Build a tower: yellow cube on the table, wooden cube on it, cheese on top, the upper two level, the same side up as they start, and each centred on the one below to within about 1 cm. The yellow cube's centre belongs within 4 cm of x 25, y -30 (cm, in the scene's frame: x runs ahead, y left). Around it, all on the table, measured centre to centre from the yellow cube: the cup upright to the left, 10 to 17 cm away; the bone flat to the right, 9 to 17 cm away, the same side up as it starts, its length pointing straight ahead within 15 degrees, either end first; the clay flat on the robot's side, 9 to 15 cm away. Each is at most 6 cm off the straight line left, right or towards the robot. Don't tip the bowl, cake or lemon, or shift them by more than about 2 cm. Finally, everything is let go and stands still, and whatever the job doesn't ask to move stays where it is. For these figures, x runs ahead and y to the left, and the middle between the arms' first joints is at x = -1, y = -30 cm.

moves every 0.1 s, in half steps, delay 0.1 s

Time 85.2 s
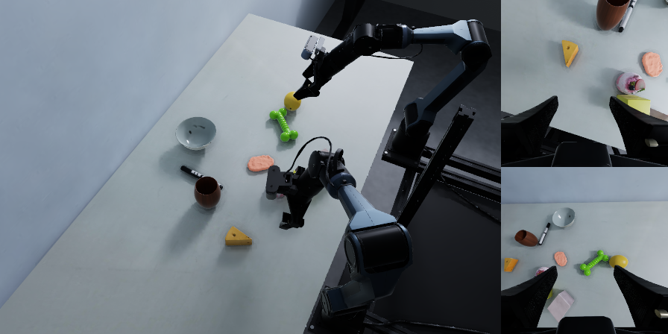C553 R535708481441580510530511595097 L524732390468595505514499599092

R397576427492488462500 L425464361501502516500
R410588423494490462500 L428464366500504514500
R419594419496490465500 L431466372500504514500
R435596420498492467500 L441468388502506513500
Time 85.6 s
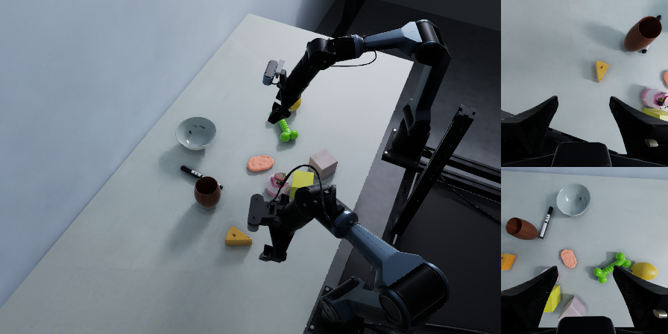C553 R517722469459591503525508596096 L511727366460592504513501599092

R444596423499492469500 L448472402502506511500
R460582436501494474500 L456474417503506509500
R471570446500494478500 L458474428503506509500
R483554458501496484500 L465474445505506509500
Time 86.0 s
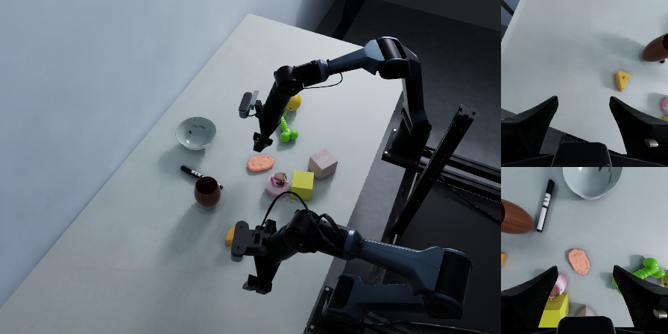C553 R508738457474597501522505597096 L503724348458591504514502599092

R488542465500496488500 L467472458505506509500
R494524479499498492500 L476474477505504509500
R498508487 L483480493503502507500
R499500494 L487484502503500507500
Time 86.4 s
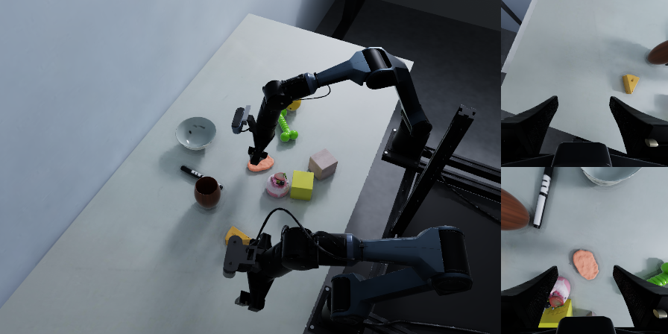C553 R506745453481598501521503598096 L500722341456590506516501599092

R501498496 L489486504503500505500
R501498496 L489486504
R501498496 L489486504
R501498496 L489486504503500505500
R501498496 L491486505503500505500
R501498496 L491488505
R501498496 L491488505
R501500496 L491488505
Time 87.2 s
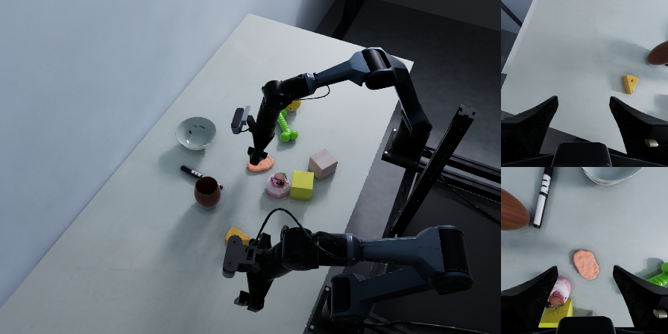C553 R506745453481598501521503598096 L499722341456590506516501599092

L491488505
L491488505
L491488505
L491488505
L491488503
L494492501
